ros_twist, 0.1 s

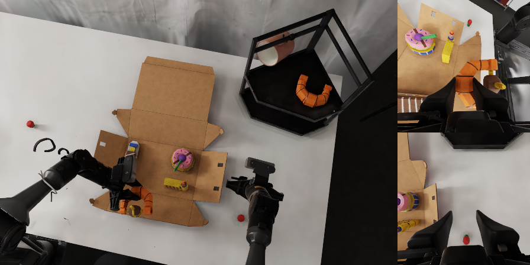R 329 -283 104, 38 7 -92, -2 -100 -9, 52. L 233 50 99, -13 -66 -74, -94 -16 30, 36. Camera 122 -165 1272, 27 6 -96, 21 -98 0

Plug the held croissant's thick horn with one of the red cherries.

right_twist: {linear: {x: -0.107, y: 0.020, z: -0.019}, angular: {x: -0.08, y: 0.42, z: 0.26}}
right_gripper: {position: 0.052}
left_twist: {linear: {x: 0.000, y: 0.000, z: 0.000}, angular: {x: 0.00, y: 0.00, z: 0.00}}
left_gripper: {position: 0.000}
